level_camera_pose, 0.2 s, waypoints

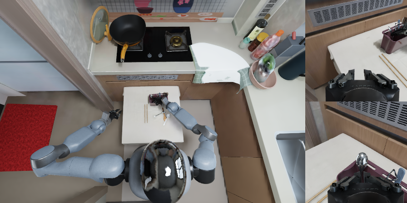R 13 1312 526, -57 62 54, 69 -1 73, 8. L -279 1201 366, 33 71 63, 88 0 -47, 23. Camera 1416, 1 94 35, 100 -1 0
R503828382443562554569499573008 L430800341533571563588500453023

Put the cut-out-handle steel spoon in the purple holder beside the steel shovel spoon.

R503829381443562554568499573000 L430800341533571563588500453024
